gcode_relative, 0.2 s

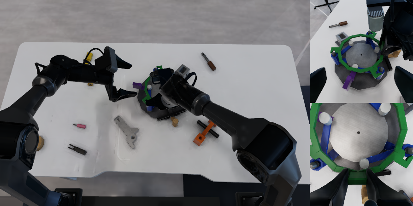R 334 -24 93, 25 5 -97, 21 -98 0, 24. L 376 101 174, 18 -80 -57, -98 -21 0, 99. Camera 2 1 852, 40 2 -92, 2 -100 -1

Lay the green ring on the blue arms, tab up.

T1 G91 G1 X-0.2 Y-1.5 Z-0.1 A0.0 B0.0 C1.1 S0.0
T2 G91 G1 X0.0 Y0.0 Z0.0 A0.0 B0.0 C0.0 S99.4
